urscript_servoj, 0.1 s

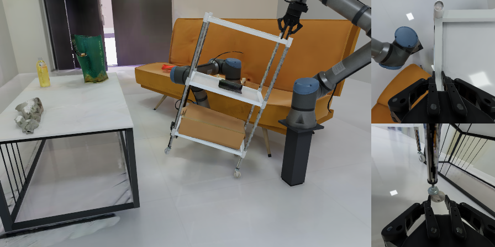R joints -61 -181 -113 88 98 -23, 525 -205 126, 71 55 -44, 69 -66 28, 40. L joints -152 -43 -106 -111 104 -125, 21 200 778, 29 -4 -95, 85 -44 28, 18. Camera 1017 1517 910, -30 -88 -36, -95 32 -1
servoj([-1.0609, -3.1504, -1.9807, 1.5296, 1.7136, -0.4067]) # right
rq_move(139) # right
servoj([-2.6568, -0.7569, -1.8440, -1.9348, 1.8187, -2.1887]) # left
rq_move(202) # left

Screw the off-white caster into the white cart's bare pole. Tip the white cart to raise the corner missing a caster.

servoj([-1.0542, -3.1341, -2.0002, 1.5353, 1.7078, -0.4036]) # right
rq_move(253) # right
rq_move(254) # left
